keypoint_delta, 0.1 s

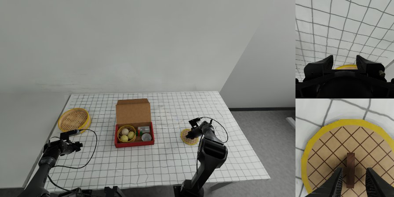R 336 882 456, -11 96 25, 92 0 39, 27. L -439 798 319, -11 93 34, -95 0 -30, 54. Camera 910, 1 73 68, 100 -2 0

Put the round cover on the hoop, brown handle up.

R496508503496500499504499504 L500500500496500499504500501
